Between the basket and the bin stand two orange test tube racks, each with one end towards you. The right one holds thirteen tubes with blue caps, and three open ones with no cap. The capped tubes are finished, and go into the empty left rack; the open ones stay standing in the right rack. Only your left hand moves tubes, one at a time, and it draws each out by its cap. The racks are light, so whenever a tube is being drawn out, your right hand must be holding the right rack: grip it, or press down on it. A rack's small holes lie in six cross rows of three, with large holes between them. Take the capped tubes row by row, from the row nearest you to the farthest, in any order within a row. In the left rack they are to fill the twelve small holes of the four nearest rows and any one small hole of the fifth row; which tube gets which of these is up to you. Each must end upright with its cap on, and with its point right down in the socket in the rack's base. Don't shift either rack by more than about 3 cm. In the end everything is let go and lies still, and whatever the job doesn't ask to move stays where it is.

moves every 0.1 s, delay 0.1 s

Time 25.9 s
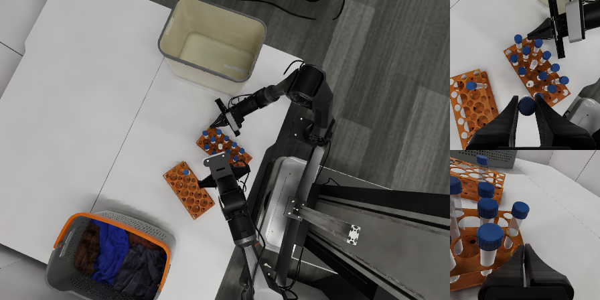C583 R488742300416539463450470581000 L496706259485588544595500532020

R505510500501501496500 L461508485502489501490
R505510500501500496500 L470505489501492501490
R505510500500500496500 L471507490501492501490
R505510500500500496500 L470509489501492501490
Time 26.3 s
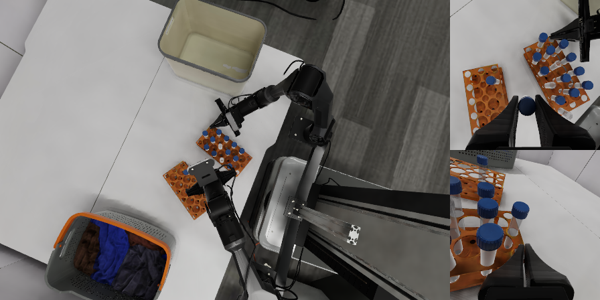C583 R488742300416539463450470581000 L486709255480588543591500541020

R505510500500501496500 L469512489501492501490
R505510501500501496500 L471512489500492501490
R505510500500500496500 L482509494500495500490
R505510500500500496500 L486510496500497500490
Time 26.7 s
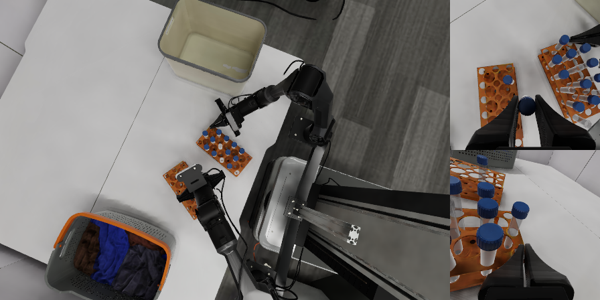C583 R488742300416539463450470581000 L477712251476588542587500549020

R506511500501500496500 L488510496500497500490
R506511500500501496500 L488511496500497500490
R506510500500501496500 L490511497
R505510500500500496500 L491509498500498500490
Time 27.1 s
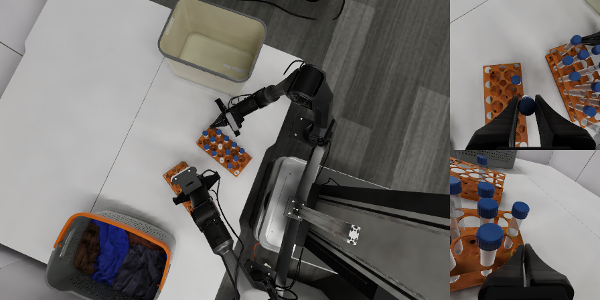C583 R488742300416539463450470581000 L474715250475588541586500551020

R505510500500500496500 L492508498
R505510500500500496500 L493508498500498500490
R505510500500501496500 L493508498
R506510500500501496500 L494507499500498500490
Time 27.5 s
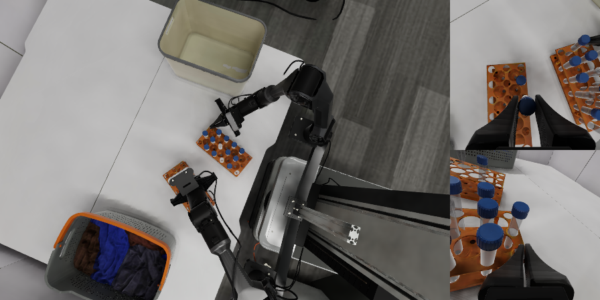C583 R488742300416539463450470581000 L472717249474587541585501553020

R506510500501500496500 L496505499
R505510500501500496500 L498504500
R505510500500500496500 L498503500
R505510500500501496500 L498503500
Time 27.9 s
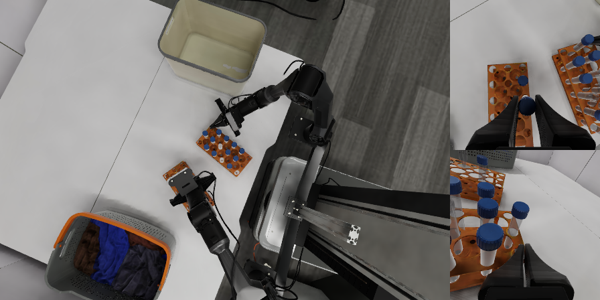C583 R488742300416539463450470581000 L471717249474587541585501553020

R505510500500501496500 L498503500
R505510500500500496500 L499502500
R505510500500500496500
R505510500500500496500
R506510500500501496500
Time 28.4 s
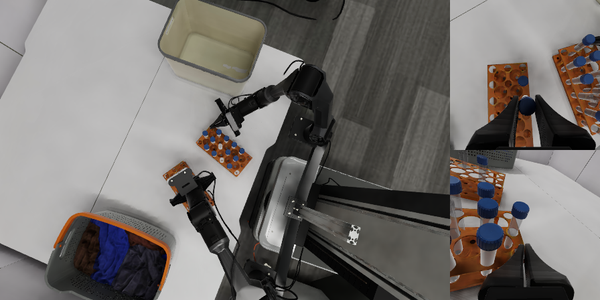C583 R488742300416539463450470581000 L471718249474587541584500554020

R506511500500501495500 L500506498
R505510500501501496500 L500513497
R505510500501500496500 L500526497
R505510500501500496500 L500535499
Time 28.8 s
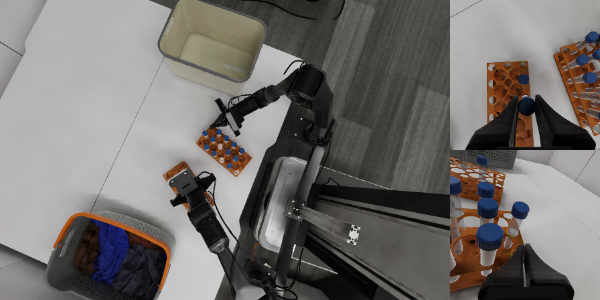C583 R488742300416539463450470581000 L471722248474588541584500554020

R505510500500500496500 L500528500
R505510500500500496500 L500524501
R505510500500501496500 L499522502
R506511500500501495500 L499517502
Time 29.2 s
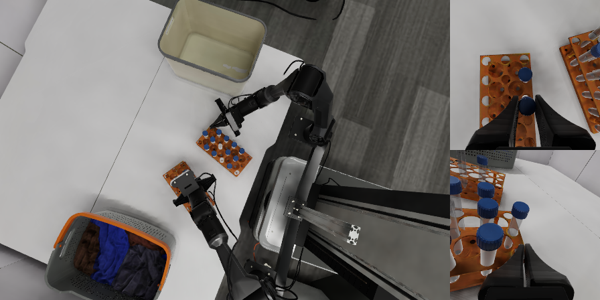C583 R488742300416539463450470581000 L471731248474588540584500554020

R506511500500500496500 L500513501
R505510500501500496500 L500505501
R505510500501500496500 L500500501
R505510500500501496500 L500499501500501500514
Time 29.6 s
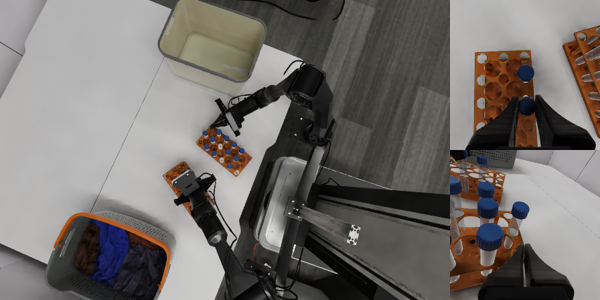C583 R488742300416539463450470581000 L471735248473588540584501554020

R506511500500501495500 L501499500500501500511
R506511500500500495500 L501499500500501500506
R505510500500500496500
R505510500500501496500
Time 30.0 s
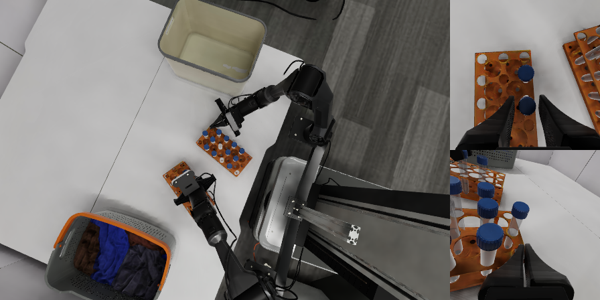C583 R488742300416539463450470581000 L471735248473588540584501554030

R506511500500501496500
R506511500500500496500 L500488500
R505510500501500496500 L500478500
R505510500500500496500 L508463503500502499500
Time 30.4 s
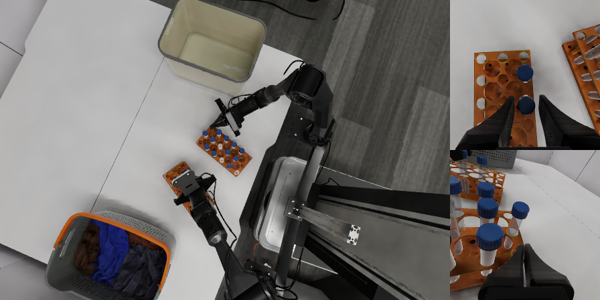C583 R488742300416539463450470581000 L471734248474588540584501554030

R505510501500501496500 L515451506500505500500
R505510500500501496500 L528462511499509499500
R506510500500501496500 L539477515498514499500
R505510500500500496500 L541490515497515499500
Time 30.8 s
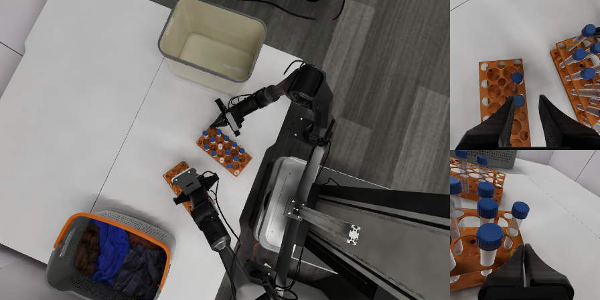C583 R488742300416539463450470581000 L475722250476588542587500549030

R505510500500500496500 L543496515497516499500
R505510500500500496500 L543498515498516499500
R506510500500501496500 L540498515498515499500
R506511500500501496500 L539501514498514499500
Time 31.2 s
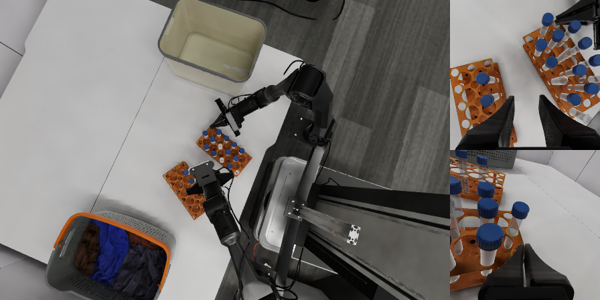C583 R488742300416539463450470581000 L490722256486589542595500531030

R505510500501501496500 L535503513498513499500
R505510500500500496500 L531505512498512499500
R505510500500500496500 L527506510498510500500
R505510500500500496500 L522504507498508500500
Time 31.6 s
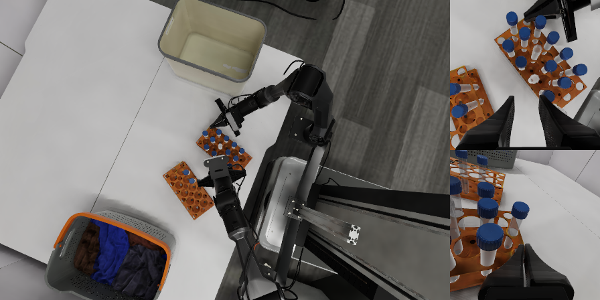C583 R488742300416539463450470581000 L498723259491590543598500520030

R505510501500501496500 L517505506498506500500
R505510500500501496500 L513506505499505500500
R506510500501501496500 L511507504499504500500
R505510500501500496500 L511506504499503500500
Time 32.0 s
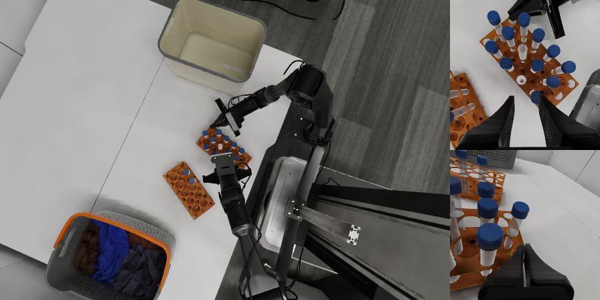C583 R488742300416539463450470581000 L503724260494591542599501514030

R505510500500500496500 L510507504499503500500
R505510500500500496500 L510507504499503499500
R506510500500501496500 L509507504
R505510500500501496500 L507505503
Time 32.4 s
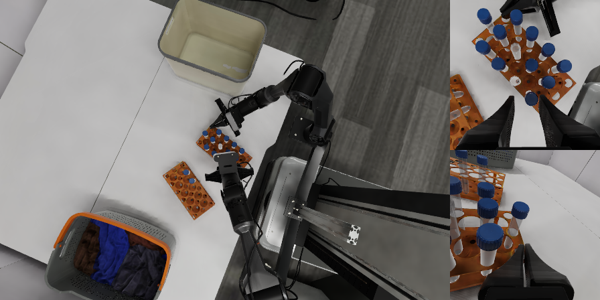C583 R488742300416539463450470581000 L505726261495591541599500512030

R505510500500500496500 L506503502
R505510500500500496500 L505501502
R505510500501500496500 L504501501
R506510500500501496500 L504501501
R506511500500501496500 L504501501
R505510500500500496500 L503501501
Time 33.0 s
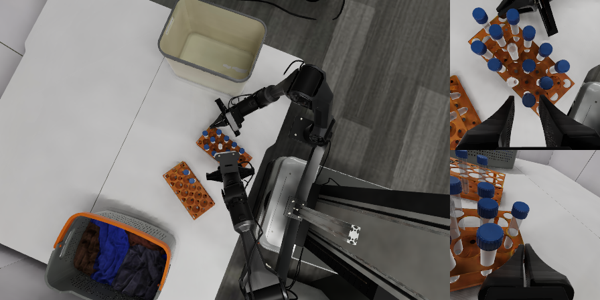C583 R488742300416539463450470581000 L506727262496591541599500511030

R505510500500500496500 L502501501
R505510500500500496500
R506510500500501496500
R506511500500501495500
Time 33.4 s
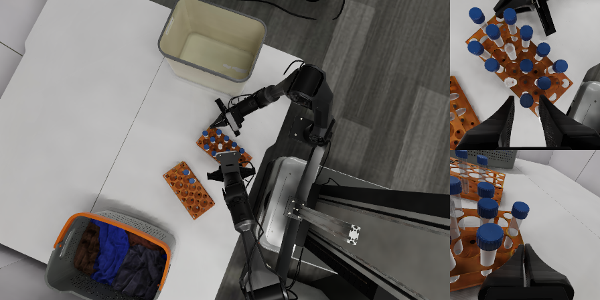C583 R488742300416539463450470581000 L507727262496591541599500510030

R505510501501501496500
R505510500501500496500 L500510500
R505510500501500496500 L500520501
R505510500500500496500 L500524500
R505510500500501496500 L500522500
R505510500500501496500 L500512500
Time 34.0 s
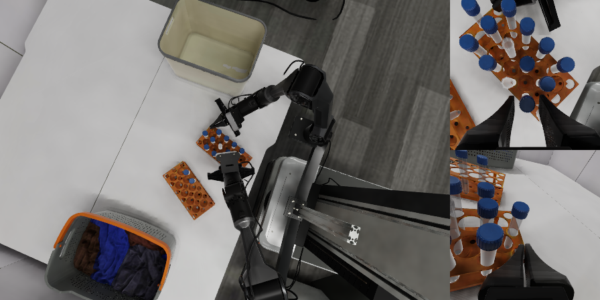C583 R488742300416539463450470581000 L507733262496591541599500511030

R505510500500500496500 L500505500
R505510500500500496500 L500501500501501501482
R505510500500500496500 L500500500500501501482
R506511500500501496500 L500500500500501500491
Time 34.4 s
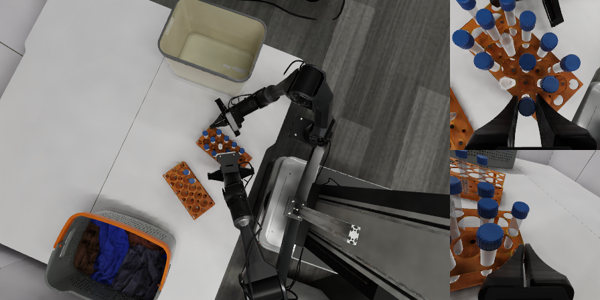C583 R488742300416539463450470581000 L507735262496591541599500510021

R506511500500501495500 L500500499500501500493
R506510500500500496500 L500500499500501500493
R505510500500500496500 L499500499500500500493
R505510500501500496500 L499489499
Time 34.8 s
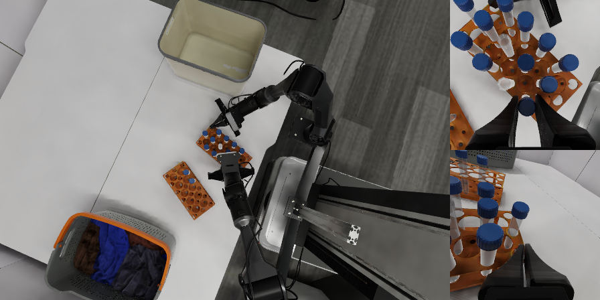C583 R488742300416539463450470581000 L507735262496591542600500509020

R505510500500501496500 L499477499
R506511500500501496500 L499456499
R505510500500500496500 L498439500
R505510500500500496500 L494432497500498501490
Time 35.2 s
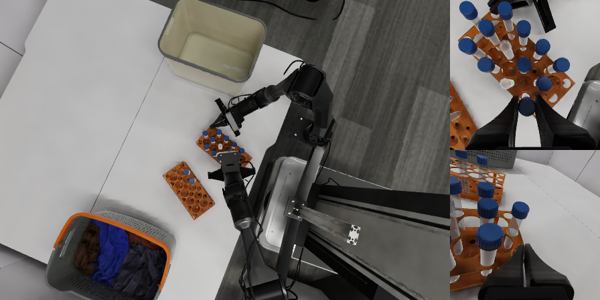C583 R488742300416539463450470581000 L507725263497591541600500508020

R505510500500500496500 L489432494500496501490
R506510500500501496500 L478449488500493501490
R506511500500501496500 L468465482499490500490
R505510500501500496500 L461476480499489500490
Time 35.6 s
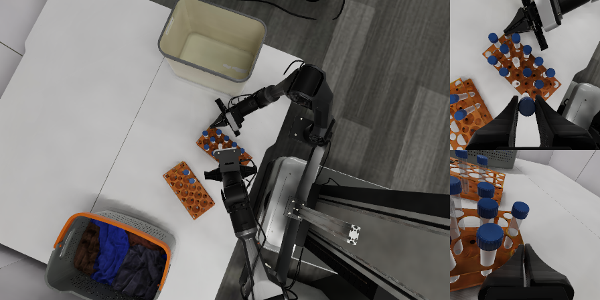C583 R488742300416539463450470581000 L503708261495591542599500513020

R505510500500500496500 L458481479499488500490
R505510500500500496500 L458483480500488501490
R506510500500501496500 L458484480500488501490
R506510500500501496500 L458485480500487501490
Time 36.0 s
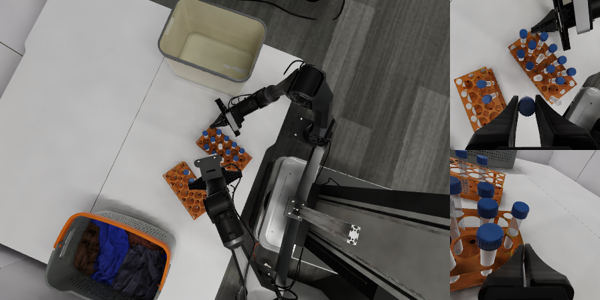C583 R488742300416539463450470581000 L491704256491591540597499524020

R505510500500500496500 L457487479500487501490
R505510500500500496500 L457489479500487501490
R505510500500500496500 L457494478500488501490
R506511500500501496500 L457498479499488501490
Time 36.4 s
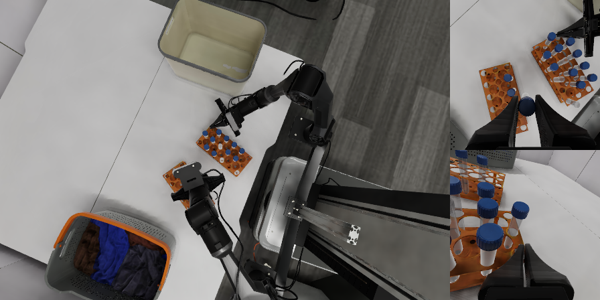C583 R488742300416539463450470581000 L477701250485591539593500537020

R506510500500501496500 L457501479499488500490
R505510500500500496500 L468515484499491500490
R505510500500500496500 L479525489499494500490
R505510500500500496500 L487530494500496500490
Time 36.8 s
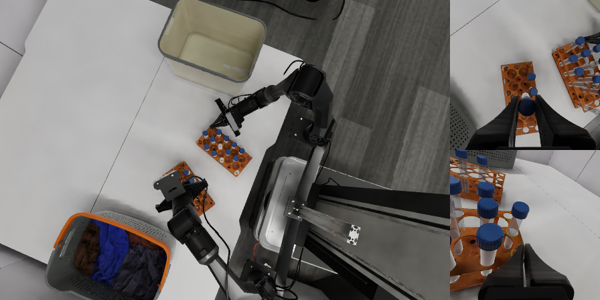C583 R488742300416539463450470581000 L465703244480591536588500548020

R506511500500501496500 L491526498
R506510500500501496500 L493520500
R505510500500501496500 L495516500
R505510500500500496500 L496514500
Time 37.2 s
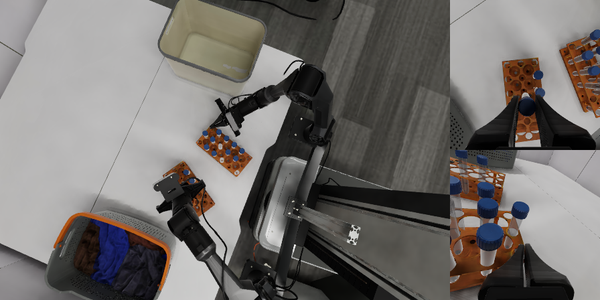C583 R488742300416539463450470581000 L464712243480591536587500550020

R505510500500500496500 L497512500
R505510500500500496500 L497510500
R505510500500501496500 L496509500
R506510500500501496500 L497509500
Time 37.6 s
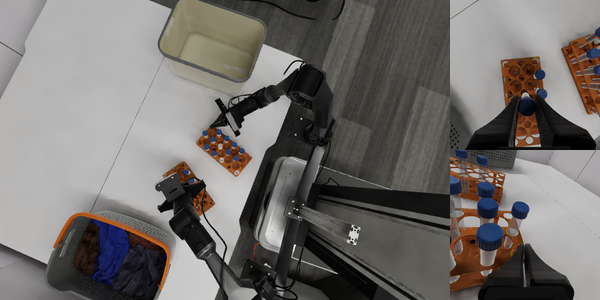C583 R488742300416539463450470581000 L464716243480591536587500550020

R506510500501500496500 L497509500
R505510500501500496500 L497507500
R505510500500500496500 L497504500
R505510500500501496500 L497501500
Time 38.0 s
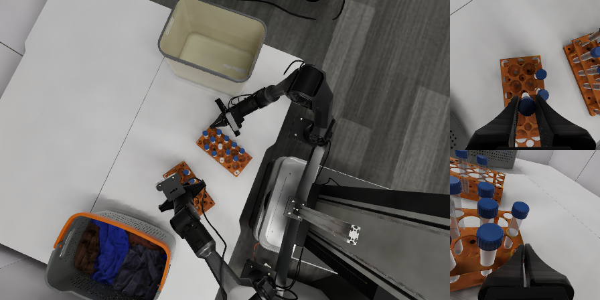C583 R488742300416539463450470581000 L464719243480591536587500550020

R505510500500501496500 L497500500
R505510500500500496500 L497500499
R505510500500500496500 L497500499
R505510500500500496500 L498500500
R506511500500501496500
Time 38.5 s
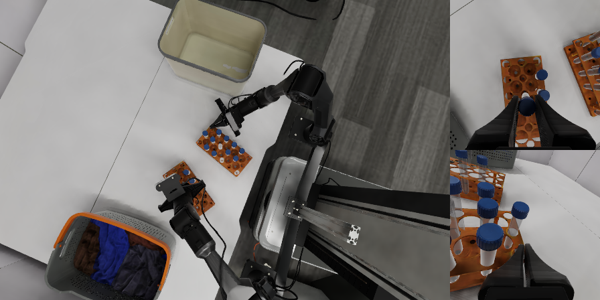C583 R488742300416539463450470581000 L463719243480591536587500550020

R506511500500501495500
R505510500500501496500
R505510500500500496500 L499501501
R505510500501500496500 L498502501
R505510500501500496500 L498504501
R505510500500501496500 L499506501
R506510500500501496500 L500508501
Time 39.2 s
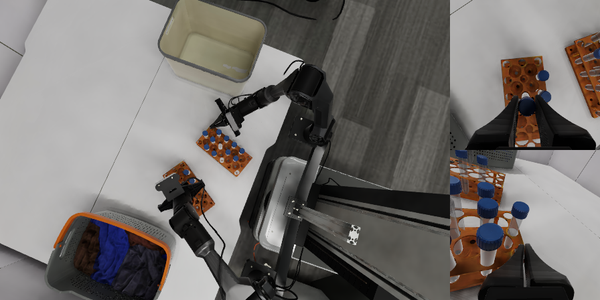C583 R488742300416539463450470581000 L463720243480591536587500550020

R506510500500500496500 L500509500
R505510500500500496500 L501510500
R505510500500500496500 L501509500
R505510500500501496500 L500509500
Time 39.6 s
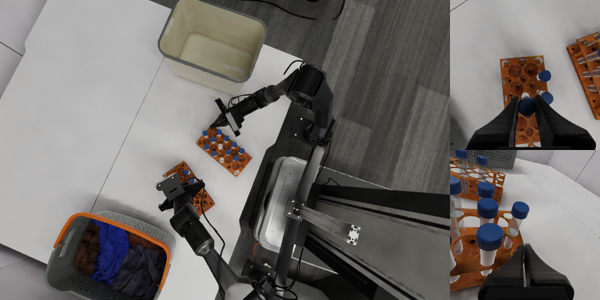C583 R488742300416539463450470581000 L463722243479591536586500550020

R505510500500501496500 L500509500
R505510500501500496500 L501509500
R505510500501500496500 L501508500
R505510500500500496500 L500508500
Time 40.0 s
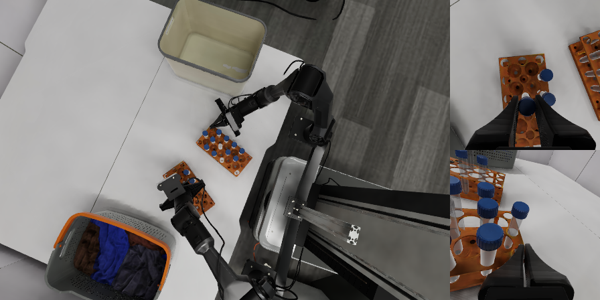C583 R488742300416539463450470581000 L463725243479591536587500550020

R506510500500501495500 L500508501
R506511500500501495500 L501509500
R506511500500501496500 L501509500
R505510500501500496500 L501510500
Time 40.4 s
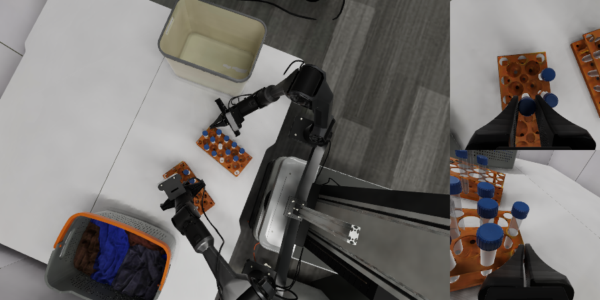C583 R488742300416539463450470581000 L463728243479591536586500550020

R505510500501500496500 L500509501
R505510500500500496500 L500509501
R505510500500500496500 L501509500
R505510500500501496500 L501509500
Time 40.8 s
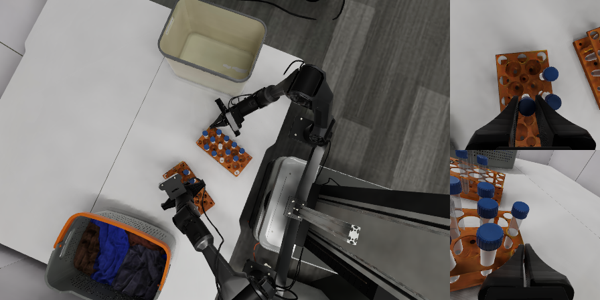C583 R488742300416539463450470581000 L463731243480591536587500550020

R506511500500501496500 L501506500
R506511500500500496500 L501503500
R505510500500500496500
R505510500500500496500
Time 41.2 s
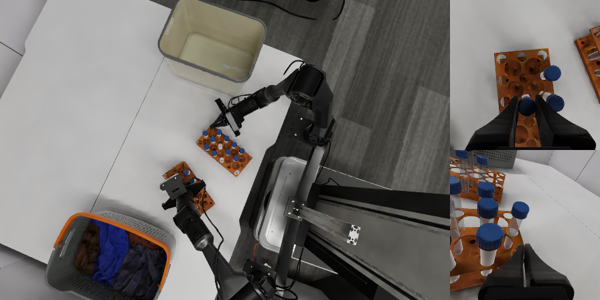C583 R488742300416539463450470581000 L463733243479591536587500550020

R505510500500501496500
R506510500500501496500
R506510500501500496500
R505510500500500496500
R505510500500500496500 L501502500
R505510500500501496500 L502505500
R505510500500501496500 L501507500
R505510500501500496500 L500507501
R505510500500500496500 L500505501
